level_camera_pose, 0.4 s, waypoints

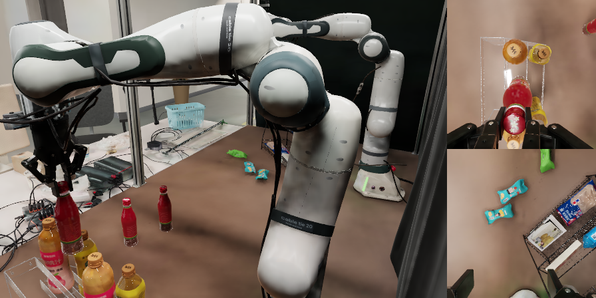R 232 319 1649, 17 98 -4, 47 -4 88, 88. L -366 353 685, -1 100 3, 63 -2 78, 27. Camera 762, 0 35 94, 100 0 0
R558580662517598496547496588088 L409588421499600503563498578027

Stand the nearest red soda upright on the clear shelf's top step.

L393589413500600500564500577000
